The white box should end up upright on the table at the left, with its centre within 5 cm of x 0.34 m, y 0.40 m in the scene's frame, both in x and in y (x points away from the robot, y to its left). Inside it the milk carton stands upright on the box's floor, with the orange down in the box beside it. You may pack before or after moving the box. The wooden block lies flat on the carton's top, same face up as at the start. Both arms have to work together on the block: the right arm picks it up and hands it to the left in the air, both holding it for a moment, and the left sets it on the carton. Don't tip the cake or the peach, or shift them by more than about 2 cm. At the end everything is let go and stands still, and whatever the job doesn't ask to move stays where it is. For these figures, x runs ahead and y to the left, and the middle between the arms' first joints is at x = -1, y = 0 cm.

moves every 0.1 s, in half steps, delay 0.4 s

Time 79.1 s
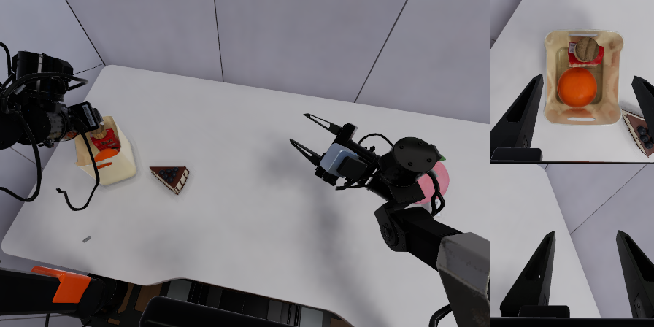C564 R526612327422504562544434560049 L415623335478581555592499538079

done
